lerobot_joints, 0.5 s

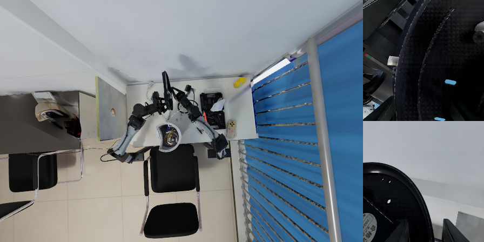R joints 35 121 97 48 -7 93, 496 -24 410, 67 62 41, 30 27 -91, 28. L joints -34 111 111 -2 38 -113, 408 -3 430, 30 -95 -3, 40 10 91, 42. Camera 249 -73 1207, 5 1 -100, -4 -100 -1
{"right_j1.pos": 35.2, "right_j2.pos": 120.5, "right_j3.pos": 96.5, "right_j4.pos": 48.1, "right_j5.pos": -7.2, "right_j6.pos": 92.5, "right_grip.pos": 28, "left_j1.pos": -34.0, "left_j2.pos": 110.8, "left_j3.pos": 111.1, "left_j4.pos": -2.4, "left_j5.pos": 38.5, "left_j6.pos": -113.0, "left_grip.pos": 42}

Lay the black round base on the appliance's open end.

{"right_j1.pos": 35.9, "right_j2.pos": 123.0, "right_j3.pos": 101.2, "right_j4.pos": 45.1, "right_j5.pos": -6.8, "right_j6.pos": 93.5, "right_grip.pos": 27, "left_j1.pos": -33.9, "left_j2.pos": 110.6, "left_j3.pos": 110.8, "left_j4.pos": -1.7, "left_j5.pos": 38.3, "left_j6.pos": -112.5, "left_grip.pos": 36}
